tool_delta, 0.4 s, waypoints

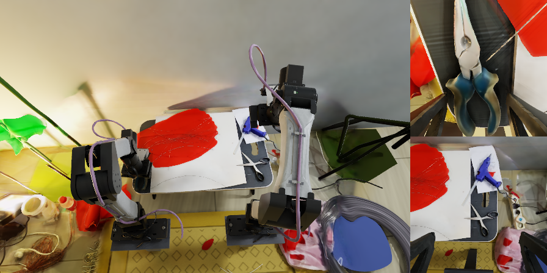R 196 581 458, -4 88 47, 100 1 7, 90. L -289 881 393, 1 100 0, 100 -1 -5, 63. Camera 902, -1 83 56, 100 2 0

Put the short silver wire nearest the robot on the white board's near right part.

R500500500 L500503482500499500499
